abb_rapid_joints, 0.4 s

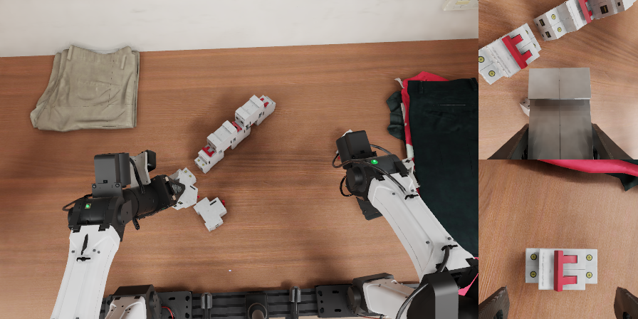R joints 7 80 50 -59 30 84, 234 -301 104, 10 -48 -87, -98 -21 1, 71. L joints 0 64 44 -45 29 -23, 250 170 145, 38 -49 -79, 16 -80 57, 37. Camera 28 24 904, 36 0 -93, -4 -100 -1
T_ROB_R: MoveAbsJ [7.3,79.7,50.3,-58.9,29.7,84.4], vmax, fine, tool0;
T_ROB_R: g_MoveTo 71.4;
T_ROB_L: MoveAbsJ [0.4,64.2,44.2,-45.1,28.7,-22.6], vmax, fine, tool0;
T_ROB_L: g_MoveTo 37.1;

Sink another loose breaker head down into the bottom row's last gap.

T_ROB_R: g_MoveTo 70.4;
T_ROB_L: MoveAbsJ [-16.1,68.1,47.7,-36.2,20.6,14.2], vmax, fine, tool0;
T_ROB_L: g_MoveTo 25.8;
